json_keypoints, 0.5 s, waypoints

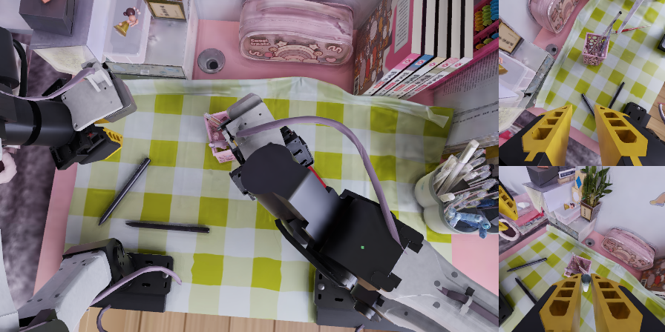R 216 7 243, 70 45 -56, 60 -79 12, 10. L 214 208 226, 24 -43 -87, -86 -50 1, 29. Camera 49 -8 801, 21 2 -98, 7 -100 0
{"right": {"points": [132.2, -47.2, 310.0, 206.8, 18.4, 241.1, 224.8, -5.2, 244.6]}, "left": {"points": [184.6, 260.6, 329.8, 192.5, 196.1, 226.0, 235.1, 220.8, 225.6]}}

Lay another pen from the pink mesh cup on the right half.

{"right": {"points": [218.4, -99.4, 279.7, 245.1, -66.4, 166.9, 260.0, -83.8, 167.7]}, "left": {"points": [184.7, 260.4, 330.1, 192.5, 195.8, 226.2, 235.7, 221.0, 225.9]}}
